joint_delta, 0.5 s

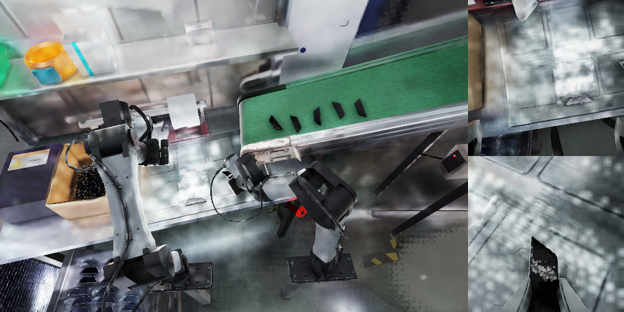R joints 39 105 45 17 0 -1, 344 48 32, 58 46 -67, 63 -77 1, 21. L joints 14 76 99 -85 5 11, 270 279 311, 46 2 -89, 3 -100 -1, 98. Camera -150 43 917, 55 -1 -83, -5 -100 -2

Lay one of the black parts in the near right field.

R495541492519479484489
